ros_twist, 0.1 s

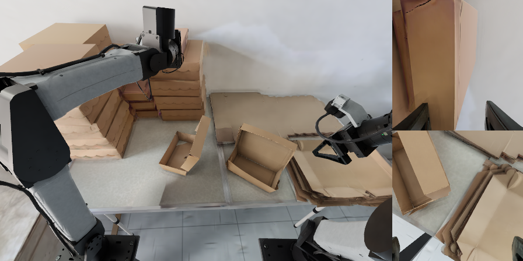R 216 -346 211, 40 28 -87, 56 -83 -1, 95. L 515 84 360, 98 -2 -21, 21 -2 98, 46. Camera -82 -12 572, 69 4 -72, 3 -100 -3

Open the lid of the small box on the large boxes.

right_twist: {linear: {x: 0.000, y: 0.000, z: 0.000}, angular: {x: 0.00, y: 0.00, z: 0.00}}
right_gripper: {position: 0.094}
left_twist: {linear: {x: 0.000, y: 0.001, z: 0.007}, angular: {x: 0.00, y: 0.00, z: 0.00}}
left_gripper: {position: 0.046}
